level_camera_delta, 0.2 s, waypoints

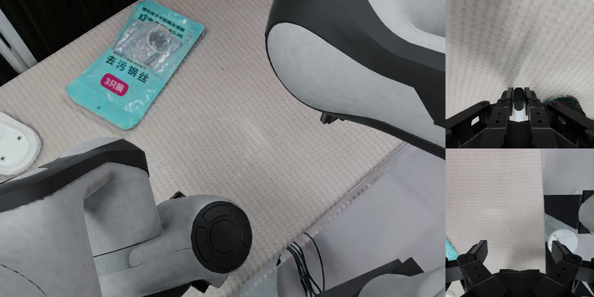R 106 502 288, 4 100 -5, 56 -6 -83, 85. L -115 734 161, -36 91 22, -52 0 -86, 15. Camera 790, 0 92 38, 100 0 0

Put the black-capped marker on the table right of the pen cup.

L505519503499500498485
